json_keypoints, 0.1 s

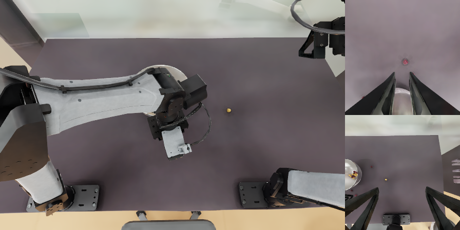R 279 -357 310, 47 0 -88, 0 -100 0, 98. L 178 1 64, -2 -2 -100, -32 95 -1, 29. Camera -33 -2 617, 45 -2 -89, -2 -100 1
{"right": {"points": [222.5, -357.0, 416.4, 278.9, -297.6, 310.6, 278.7, -415.8, 310.2]}, "left": {"points": [180.6, 3.5, 184.1, 170.3, 24.3, 63.8, 186.4, -22.4, 64.5]}}

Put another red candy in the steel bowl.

{"right": {"points": [222.3, -356.9, 416.4, 278.9, -297.6, 310.7, 278.8, -415.8, 310.4]}, "left": {"points": [173.9, 5.8, 162.9, 166.4, 32.1, 43.3, 181.2, -16.1, 42.4]}}
